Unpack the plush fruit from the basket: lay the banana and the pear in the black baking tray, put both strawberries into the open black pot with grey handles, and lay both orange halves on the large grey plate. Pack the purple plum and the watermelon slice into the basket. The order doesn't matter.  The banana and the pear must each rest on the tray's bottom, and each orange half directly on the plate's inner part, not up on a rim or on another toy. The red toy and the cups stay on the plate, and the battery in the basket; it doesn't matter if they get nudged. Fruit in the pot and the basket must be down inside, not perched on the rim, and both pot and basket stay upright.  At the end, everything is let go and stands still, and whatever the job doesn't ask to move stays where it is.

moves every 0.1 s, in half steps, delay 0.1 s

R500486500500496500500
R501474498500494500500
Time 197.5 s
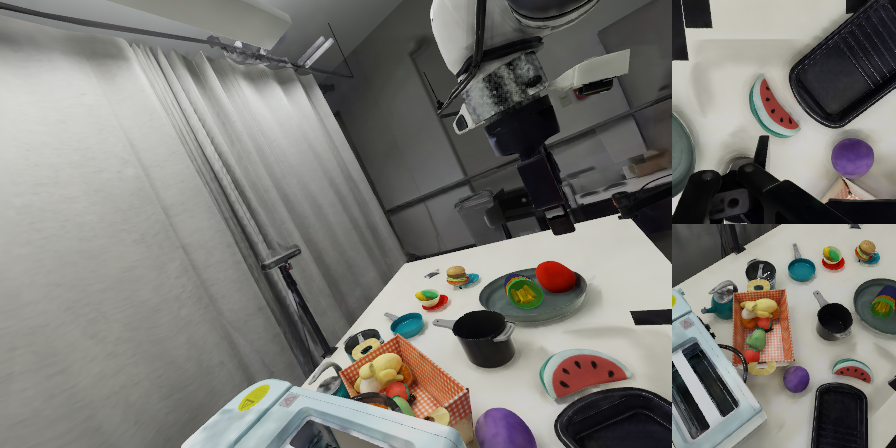C503 R568540340502600499435501424088e658451265

R480460512502488501500
R462448525502482501500
R442454539500478500500
R429468550499476497500
R421490557497476496500
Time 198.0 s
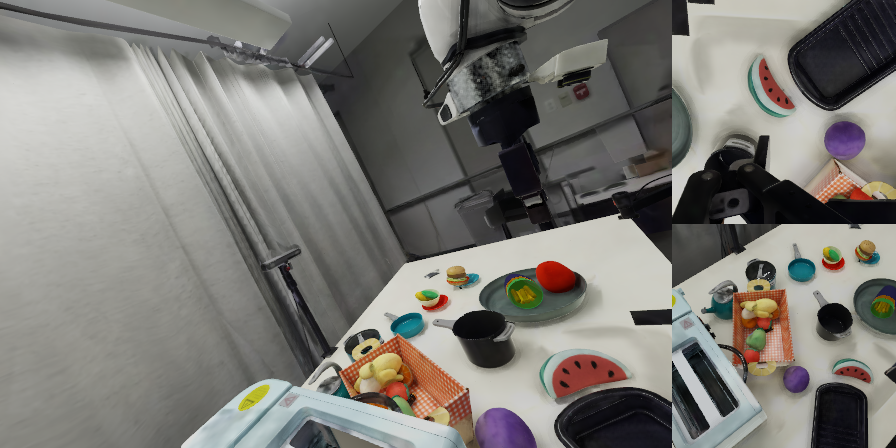C503 R563534343499600502440501420088e656451267

R417504562497476496500
R414514567497474496488
R411518568499474497488
R410520569501474498491
R408522569503474499500
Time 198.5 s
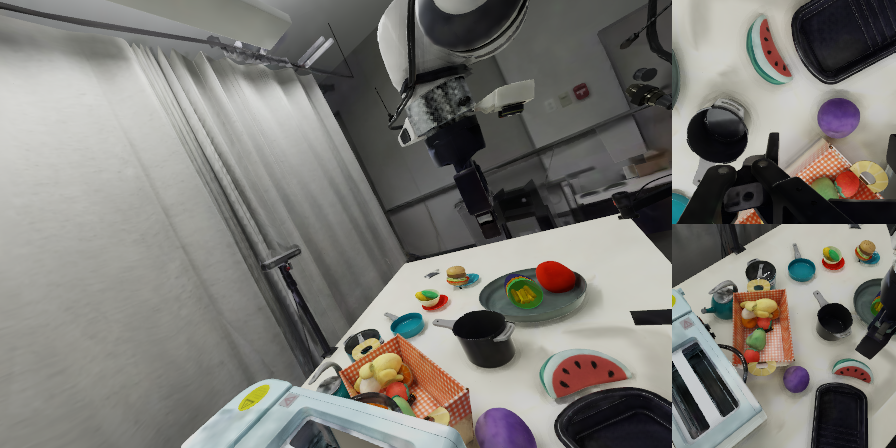C503 R549535352500600501451501413076e643448278

R411524568502474501500
R411524568502474501500
R414526567502474501500
R412528566502474501500
R410530565502474501500
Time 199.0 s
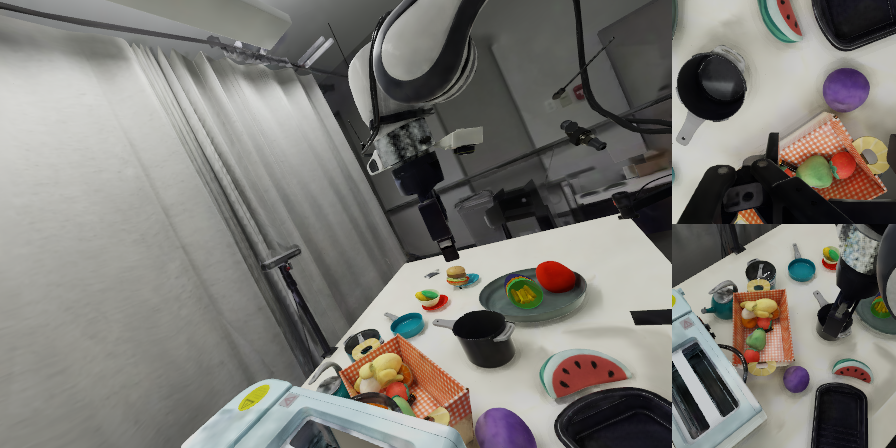C503 R535540362499600502465502407076e629449289

R410532565502476501500
R410534565502476501500
R410536565502476501500
R408538564501474503500
R408538564501474503500
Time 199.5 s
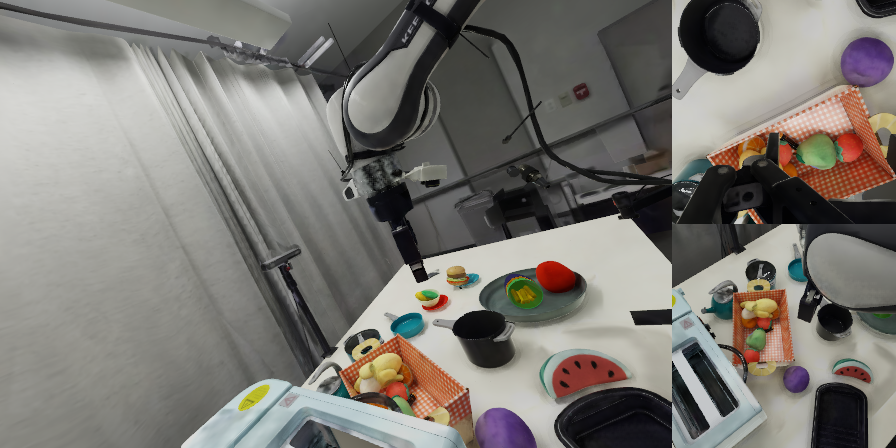C503 R520547373498600504479503402076e614454299

R408540561501474503500
R408540561501476503500
R409542560501476503500
R407544559500474504500
R407548559500474504500
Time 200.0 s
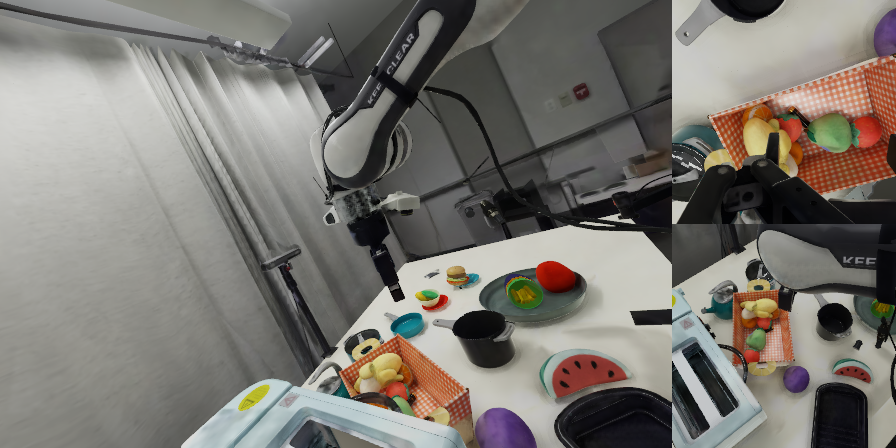C503 R507554383497600505493505400076e602462308

R409550558500474504500
R431536544498482504500
R439536542498484504500
R446534537498484504500
R451532532498484504500
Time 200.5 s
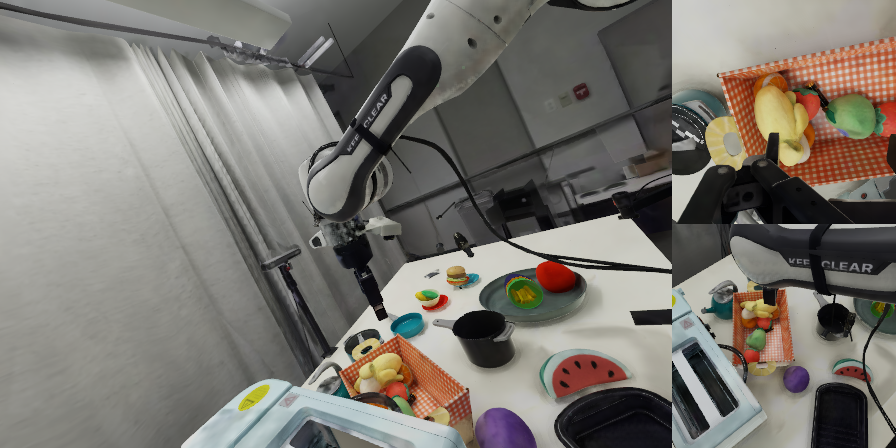C503 R496562390496600506504506400076e593471315

R462526525496488503500
R469526520496490503500
R474524515496490503500
R478522511496490503500
R482520508496490503500
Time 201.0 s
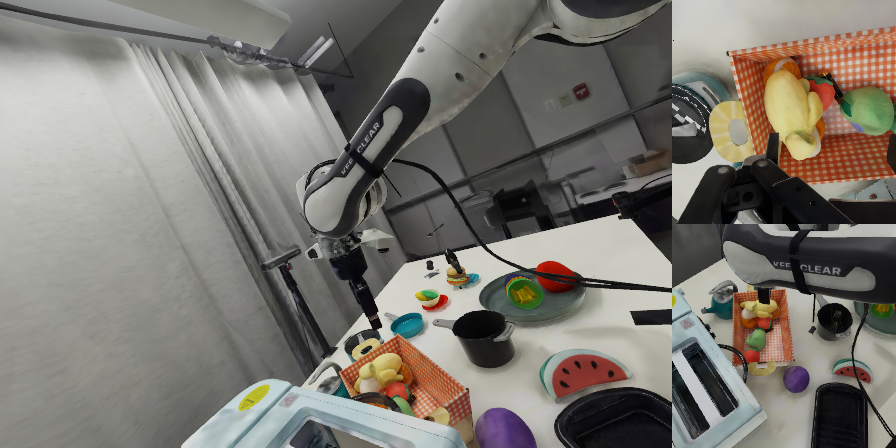C503 R491567394495600505510506401076e589477319

R484520509496492503500
R484518509496492503500
R484518509498492504500
R485518508498494504500
R485512506498494504500
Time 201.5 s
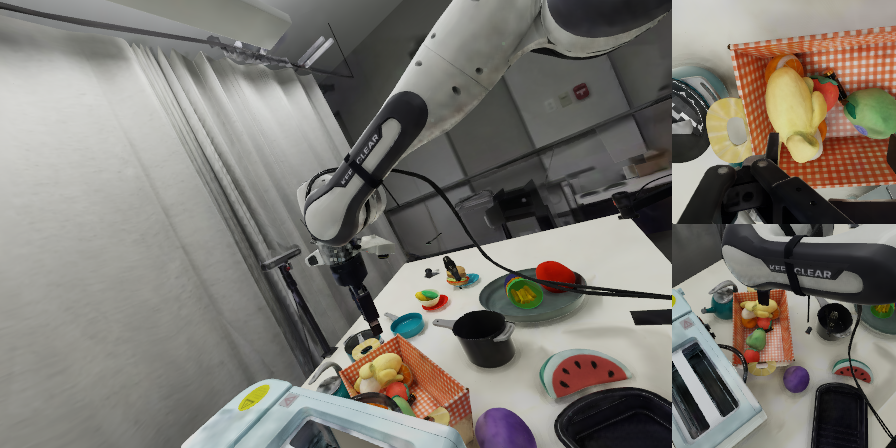C503 R490570395495600505513505401076e587480320

R485508506
R487504507
R488502505
R490502506
R491502504
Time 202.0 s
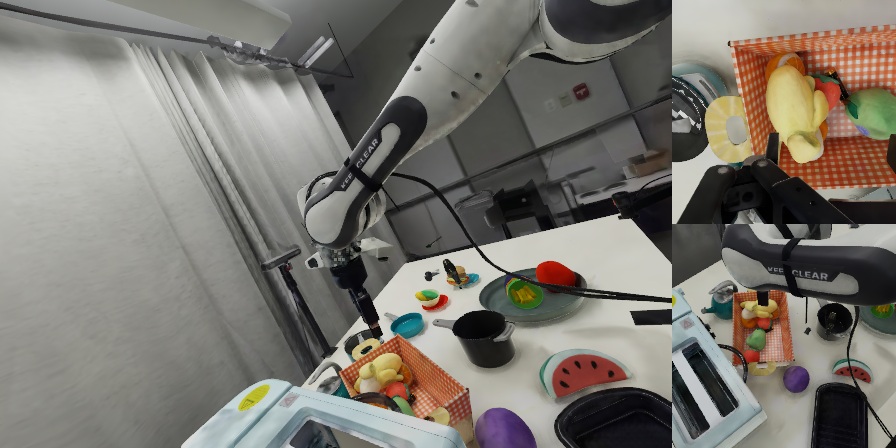C503 R489571395495600505514505401076e587481320

R493502505
R495502502
R496502500
hold
hold
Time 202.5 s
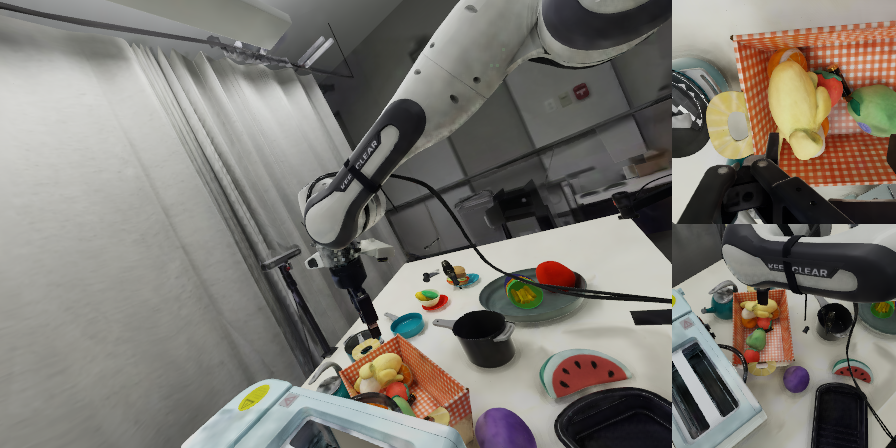C503 R488571395493600504516505401076e587482321

hold
hold
hold
R498506499503498499512
R494514499504496500512
R481534497512488502509
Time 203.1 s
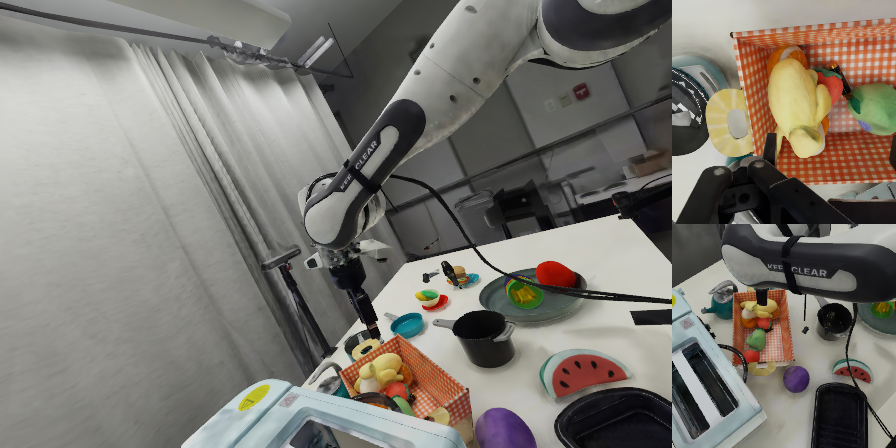C503 R488572395493600504516505401084e586482321

R472554494520482502500
R471572491524478502500
R472582489526476498500
R483586498520482497500
R494584506514488496500
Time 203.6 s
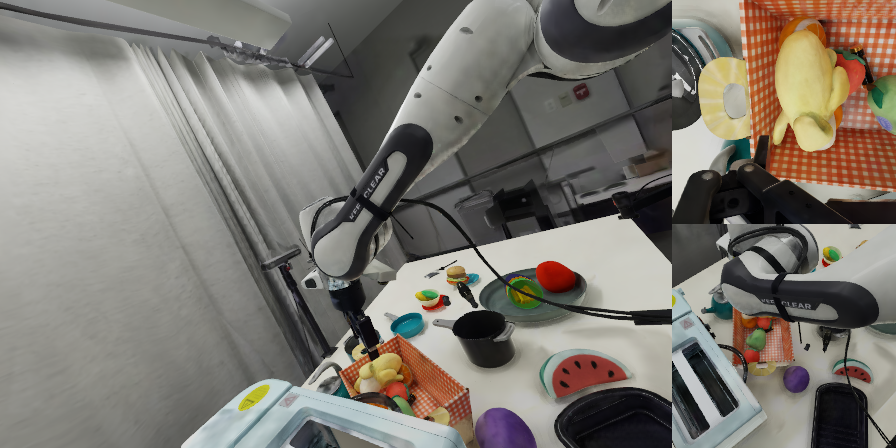C503 R480582394488598512526515405088e583485321

R500580516509494496500
R504578522507496495500
R501576523506498497500
R497574523506498497500
R496550520506498497500
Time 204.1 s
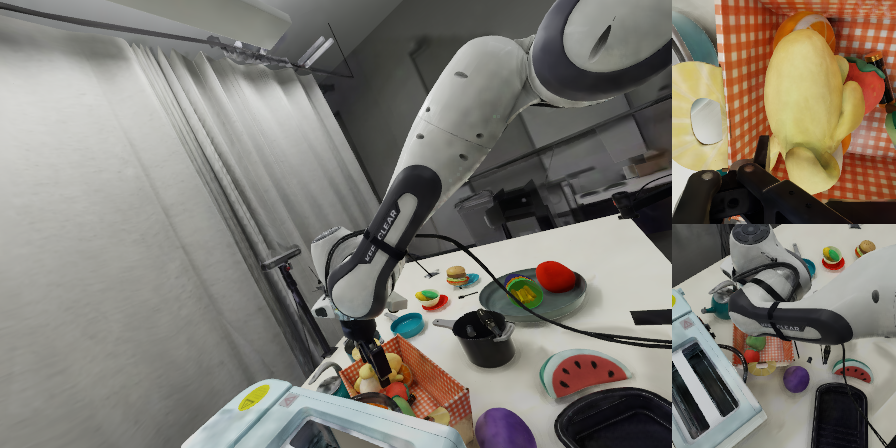C503 R479597395488598514528517406088e580492322

R498528517506498497500
R500508513506498497500
R501496512506498497500
R503494511506498497460
R504496509505498496460
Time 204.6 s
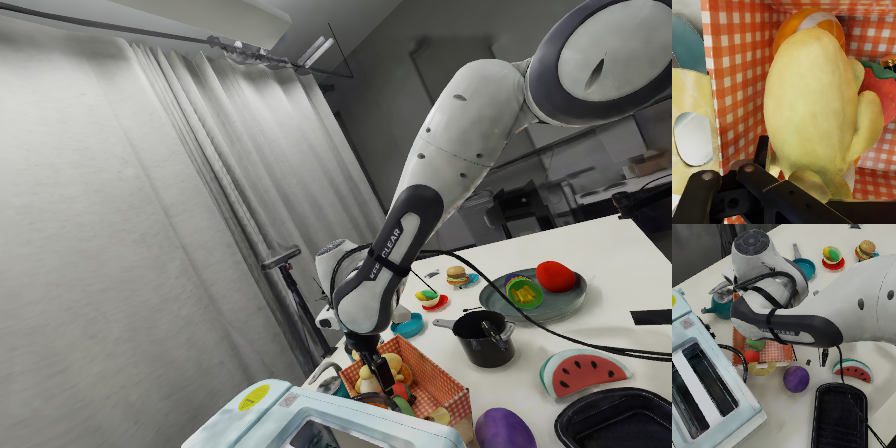C503 R478602397488598515529518406085e578496324

R506500506504500497460
R505502503502500496460
R503502499501500498460
R502502496501500498460
R500502496501502498460
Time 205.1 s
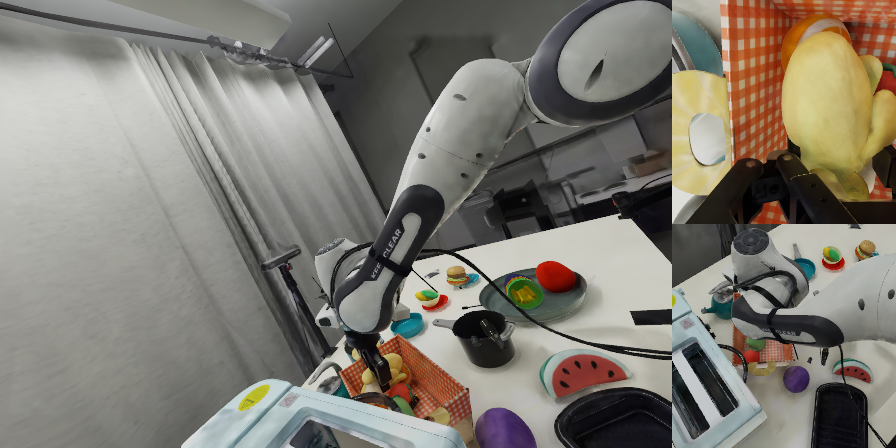C503 R479602398488598517530520407052e578496324

R502502496500502500460
R502502496498502499460
hold
hold
hold
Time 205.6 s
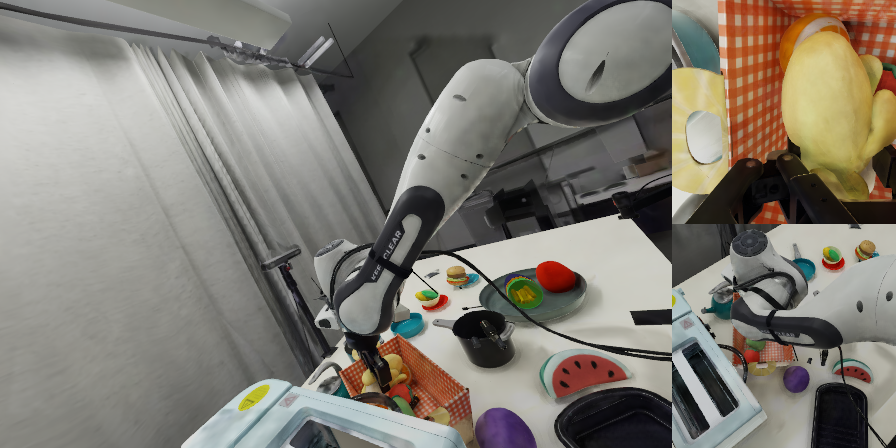C503 R479602398489598517530520407052e578496323

hold
R508492493
R514486487
R519462481
R528440474
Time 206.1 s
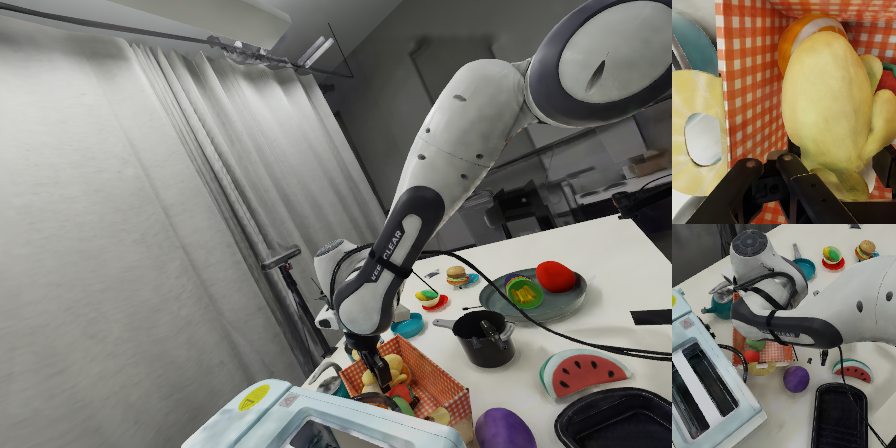C503 R479602397489598517529520406051e579494323

R531414469
R532396465
R543396455496496500490
R554402447494494499490
R565422440493492501490
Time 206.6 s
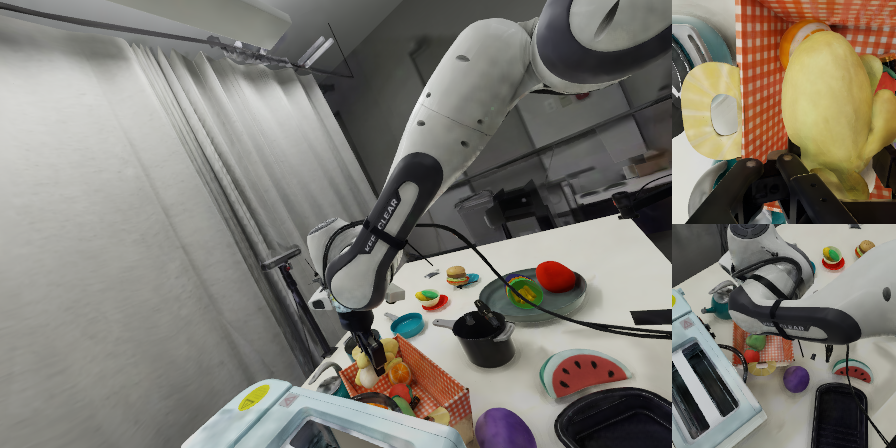C503 R481589395489598517529520406051e582487320

R571436436491490500490
R581450430490490501490
R587456427489488503490
R592462423489488503490
R591466420490486506490
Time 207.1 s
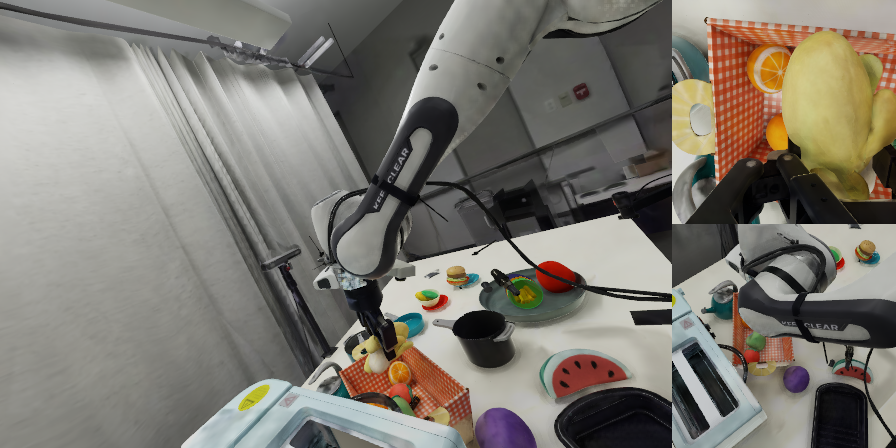C503 R493580386490599512532515406051e592473315

R590470419492486507490
R590474419493486508490
R591478420493486508490
R590480422493488508490
R590484422493488508490
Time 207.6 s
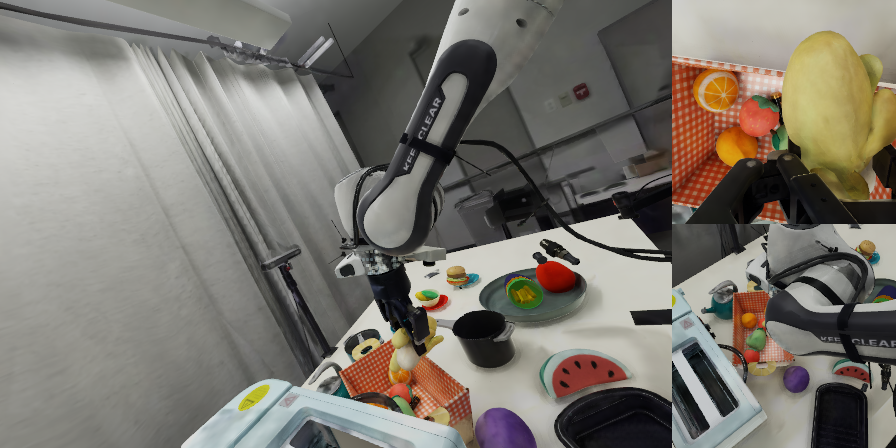C503 R506578375490599507536510407051e601463309

R588486422495488509490
R587488424495488509490
R587490424497488510490
R586492426497488510490
R586494429497488510490
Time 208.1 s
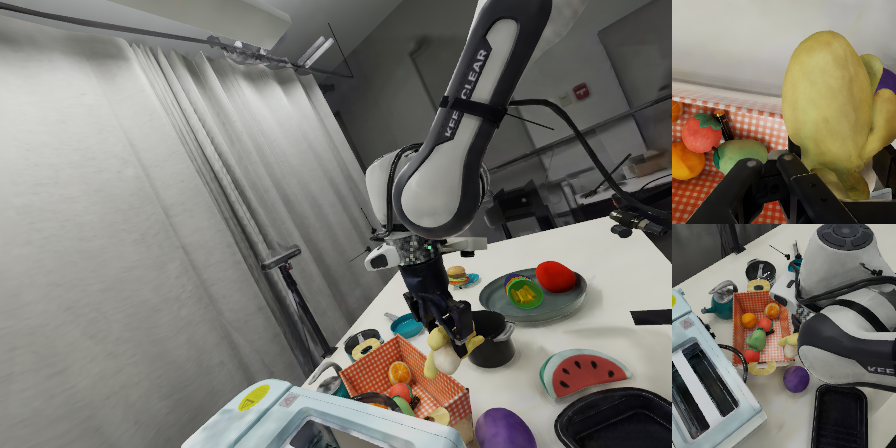C503 R521578361489599501540505409051e612455301

R584496429497488510490
R583498431498488508490
R583502431500488509490
R582504433500488509490
R579508434500490509490
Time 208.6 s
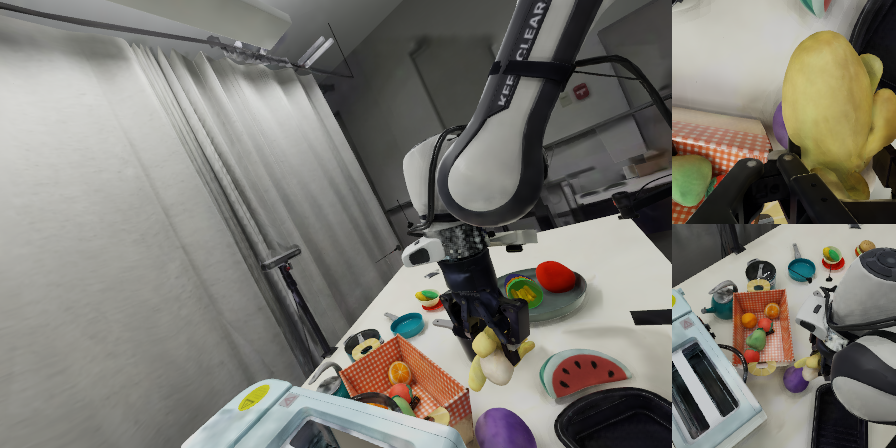C503 R533581350489599496544501410051e620451294

R578510435500490509490
R575514436500490509490
R574516435500490509490
R569522435501490510490
R565526435501488510490
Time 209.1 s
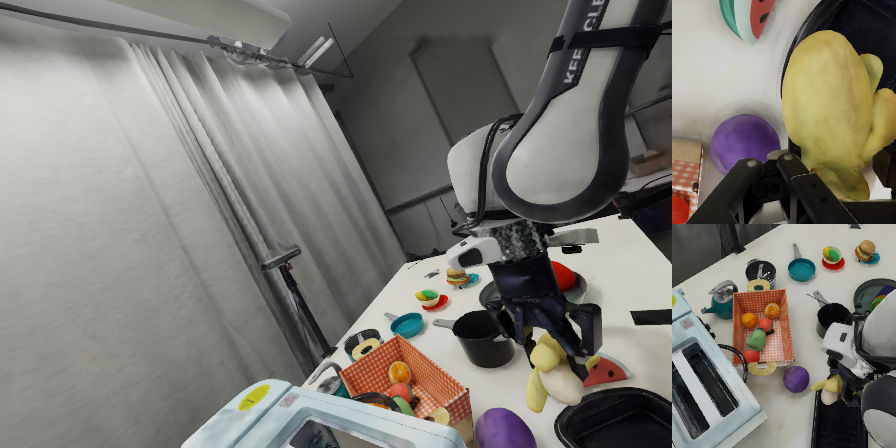C503 R547586338489599491547497412051e627449288

R560536439501488510490
R555542445500490509490
R539528466501492510490
R523532478502492508490
R511536488504494509490
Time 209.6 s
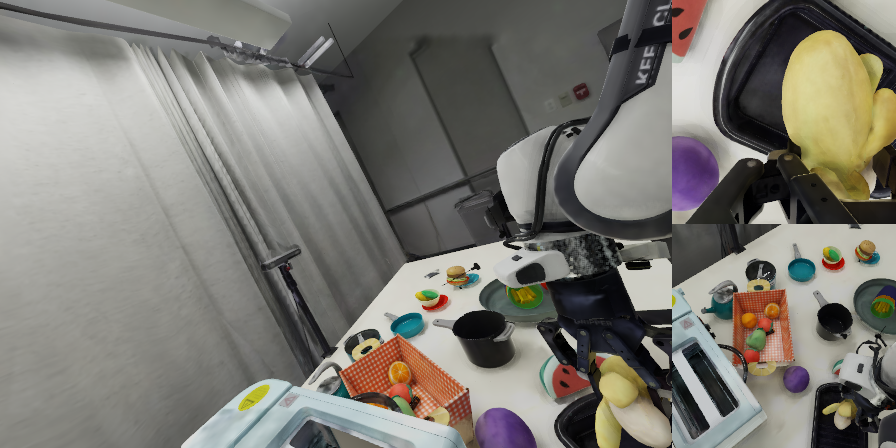C503 R557595326488598486551494414051e629448286

R505540491504494509490
R502536496503494506490
R499534502504494505490
R496528507504496505490
R493524508506496506490
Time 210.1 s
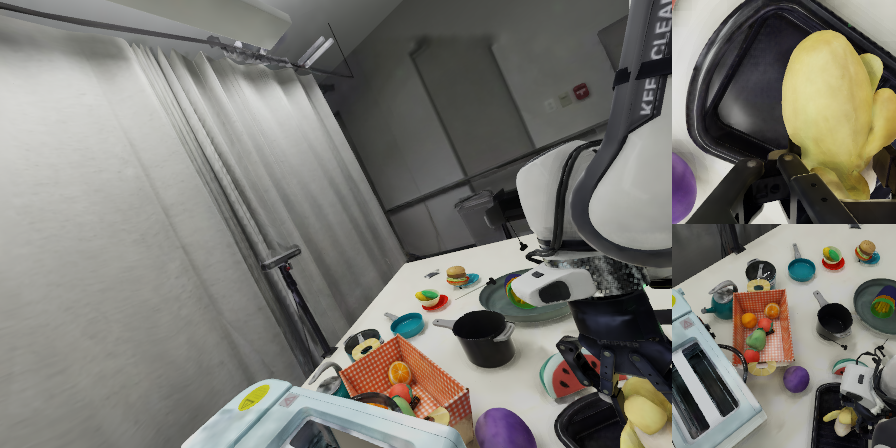C503 R558601324487598485552494415051e625449288

R491522509506496506490
R490518510506496506490
R489518512506496506490
R489516512506496506490
R490516510504498505490
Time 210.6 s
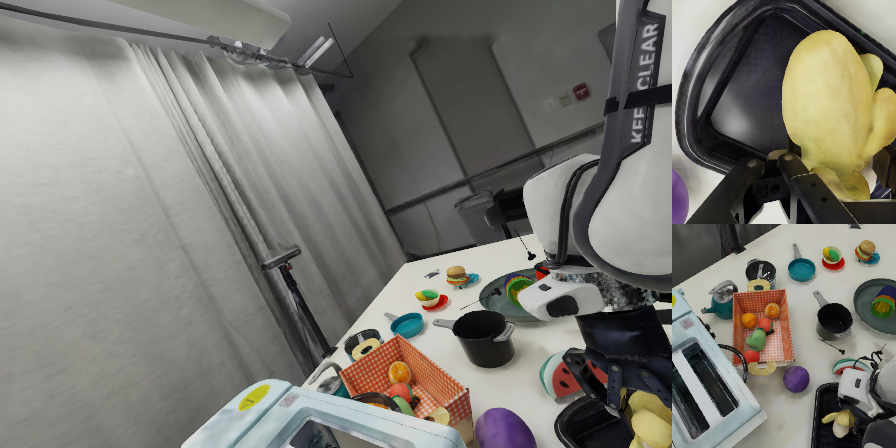C503 R557606323487598486553495415051e621450291

R493512510504498505490
R494506511504496505490
R496502512506496506490
R496498512506496506490
R496496512506496506490
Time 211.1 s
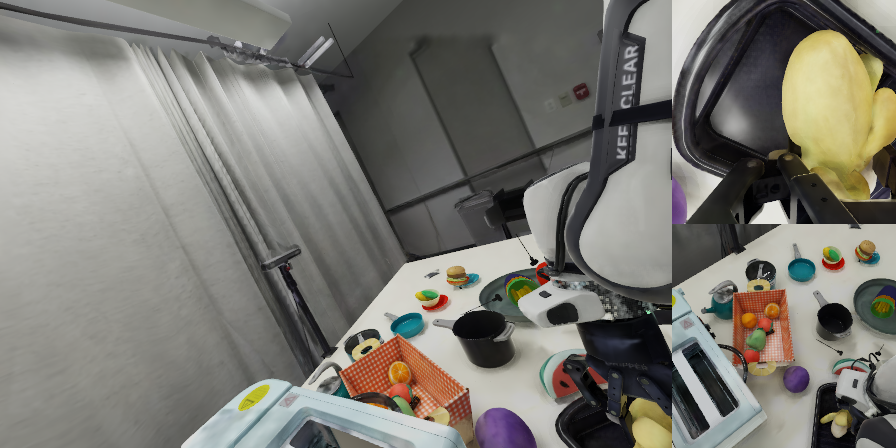C503 R557608323487598485553494415051e618451292

R497496510506496506490
R498498508505498503490
R500498504
hold
hold
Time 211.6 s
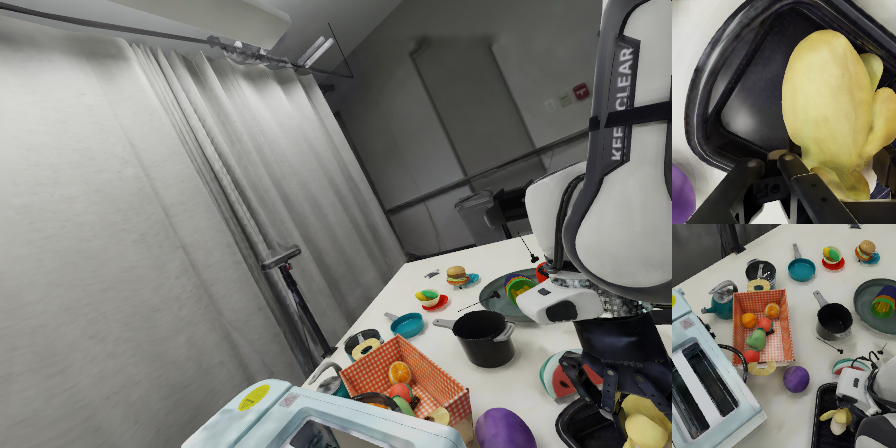C503 R556607325485598487554497416051e618451292

hold
hold
hold
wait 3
R500498500500500500526
R500498500500500500526
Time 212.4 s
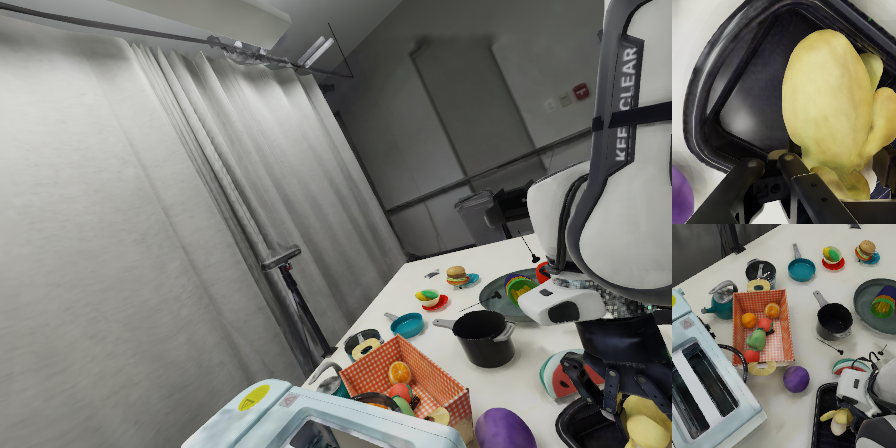C503 R556607324485598487554497416050e618451292

R500498500500500500526
R500498500500500500518
R500498500500500500509
hold
hold
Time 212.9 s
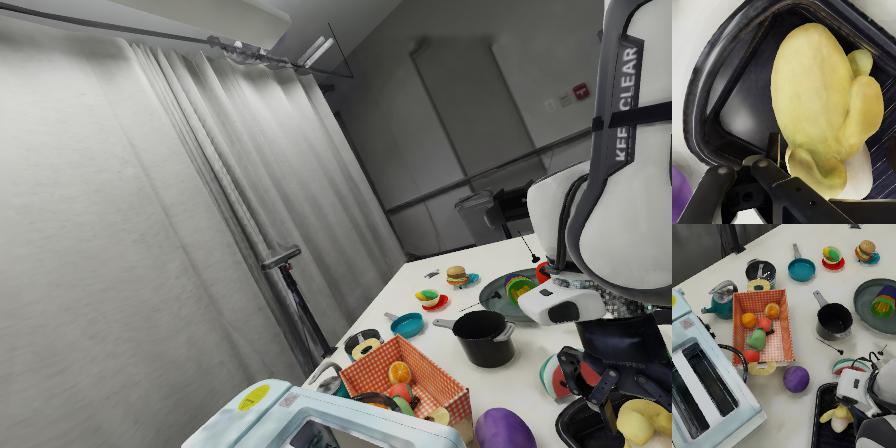C503 R556607324485598487554497416076e618451292

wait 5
R507488499
R513474498
R517446502
R519422506
R516404513497500501500
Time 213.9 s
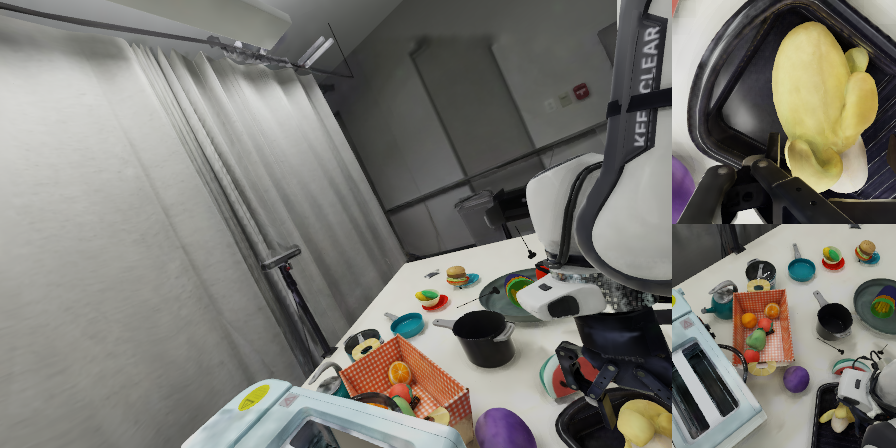C503 R557603325486598489555498416076e623450289

R511396517
R491406529497498501500
R475420539497496501500
R451440548
R435456556496496500500
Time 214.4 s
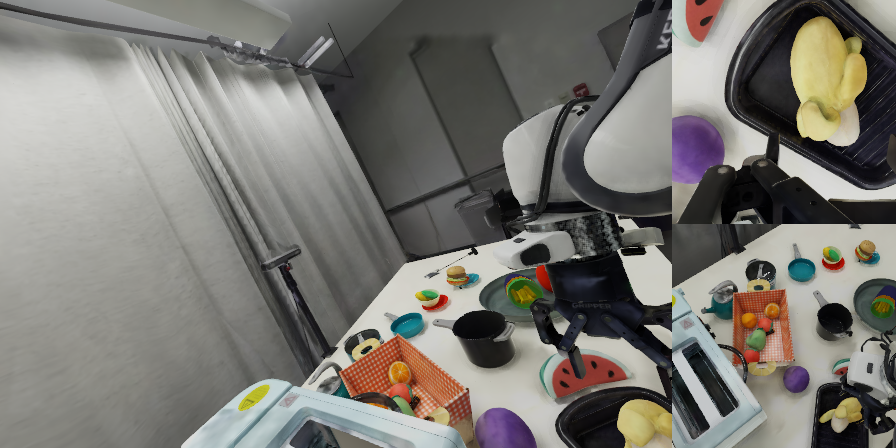C503 R555588329484598489557500418076e635448282

R425472562495494497510
R419484565493494496510
R415496568493494496507
R412504570493494496500
R412510570493492496500
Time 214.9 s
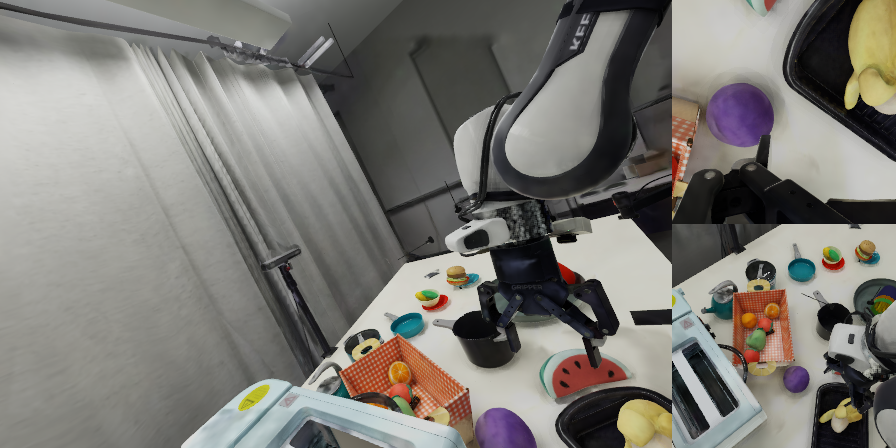C503 R543580338482598490560502420086e631448285

R410512569494492494500
R409514571494490494500
R409514571493490496500
R409518571493492496500
R409520571493490496500
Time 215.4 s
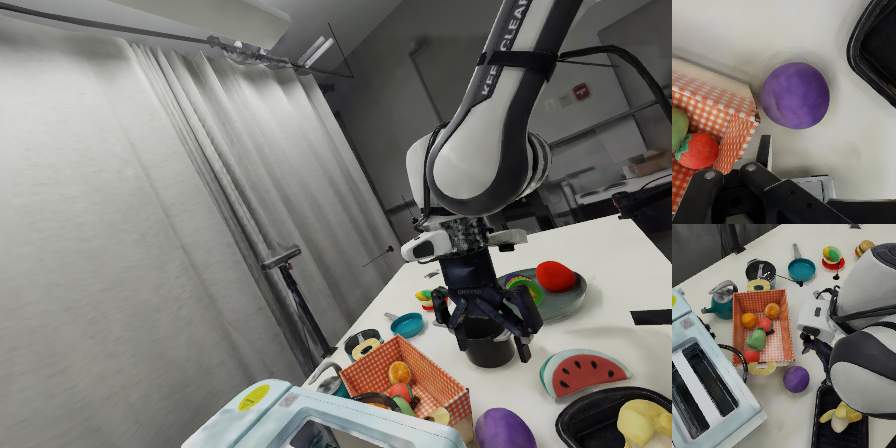C503 R528578348483598489563502422086e619451295

R409524571493490496500
R409526571493488496500
R407528570493488496500
R407532570495488497500
R407536570495488497500
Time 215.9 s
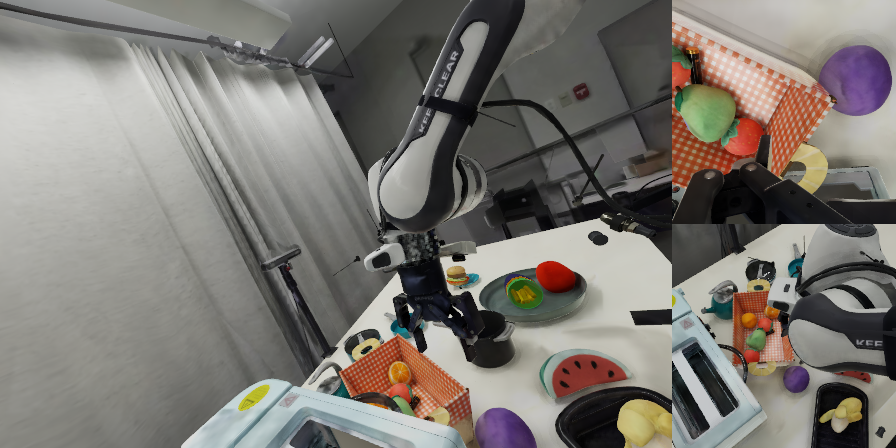C503 R513578359483598488565502424086e608457303

R407538570495488497500
R406544568495488497500
R407548566495486497500
R430546549493488496500
R436552543493490496500
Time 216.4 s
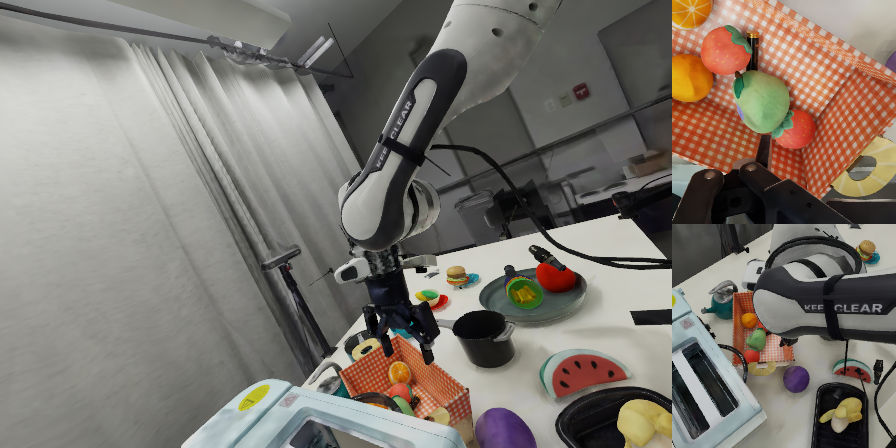C503 R498580369484598488569502427086e597467312

R442554535495490497500
R444554531495490497500
R455548524495490497500
R465550518495490497500
R473550513495492497500
